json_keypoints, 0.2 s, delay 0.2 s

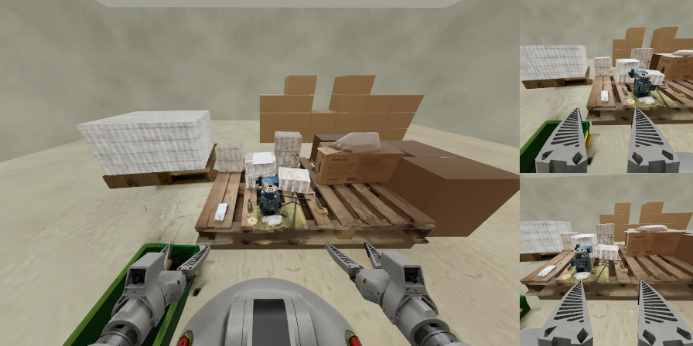R 332 -262 257, 93 0 -37, 0 -100 1, 119. L 331 261 251, 92 0 -39, 0 -100 -2, 119. Base. Camera 36 26 707, 87 0 -50, 0 -100 0
{"right": {"points": [221.0, -262.2, 301.5, 332.4, -193.0, 256.7, 332.5, -331.7, 257.5]}, "left": {"points": [219.8, 261.1, 296.9, 330.2, 191.9, 249.5, 330.9, 330.9, 251.9]}, "base": [0.0, 0.0, 0.000]}

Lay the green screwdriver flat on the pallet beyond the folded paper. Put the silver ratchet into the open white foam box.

{"left": {"points": [219.7, 261.1, 296.9, 330.1, 191.9, 249.4, 330.8, 330.9, 251.8]}, "base": [20.3, -2.1, 0.000]}
